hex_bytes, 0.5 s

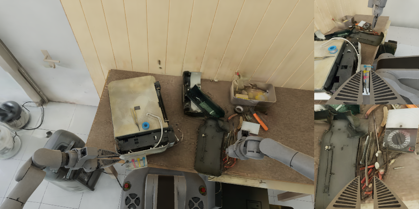R 410 1185 377, 4 97 24, 98 1 -20, 29. L -177 1047 307, 76 62 20, 23 4 -97, 14. Camera 1277, 1 87 50, 100 -1 0

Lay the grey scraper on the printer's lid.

7E37FC8867FD7FD7FEBEE800800800800800800E17
